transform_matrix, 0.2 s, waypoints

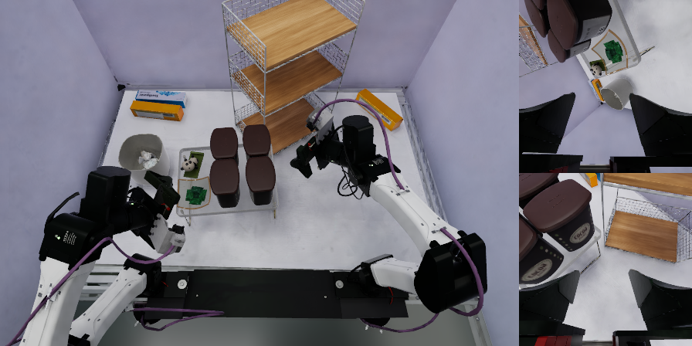R 328 -122 209, 59 69 -42, 76 -65 0, 91. L 156 232 276, 50 -46 -74, -58 46 -68, 91. Camera -156 -10 940, 49 2 -87, 0 -100 -2
right matrix: 0.277 0.761 0.586 0.328 0.319 -0.648 0.691 -0.122 0.906 -0.005 -0.423 0.209; gripper: 0.091
left matrix: -0.644 -0.579 0.500 0.156 -0.764 0.455 -0.458 0.232 0.037 -0.677 -0.735 0.276; gripper: 0.091

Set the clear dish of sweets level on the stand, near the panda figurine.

right matrix: 0.277 0.761 0.586 0.328 0.319 -0.648 0.691 -0.122 0.906 -0.004 -0.422 0.209
left matrix: -0.659 -0.553 0.509 0.156 -0.751 0.462 -0.471 0.229 0.025 -0.693 -0.720 0.282
